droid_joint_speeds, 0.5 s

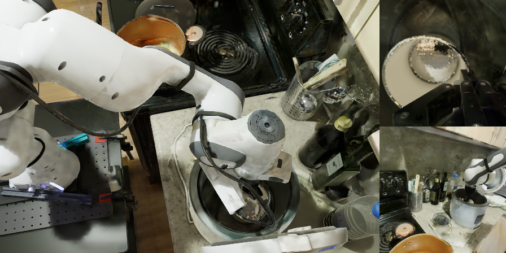R joints -3 12 -16 -121 1 134 -40, 540 -194 130, -1 -4 -100, -32 95 -3, 4. Camera 361 -405 989, 8 43 -90, 98 -18 0

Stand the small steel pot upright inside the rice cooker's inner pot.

[0.00, 0.00, 0.00, 0.00, 0.00, 0.00, 0.00, 1.00]
